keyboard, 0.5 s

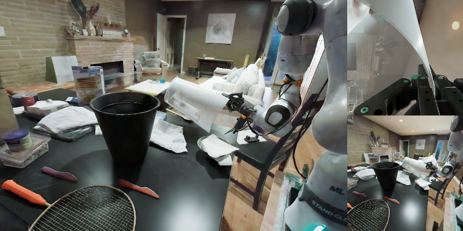R 292 266 887, -73 -29 62, 14 -95 -28, 6. Camera 522, 2 41 91, 100 -6 0

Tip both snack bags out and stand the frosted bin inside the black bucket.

> d5 f2 s2 j1 x6
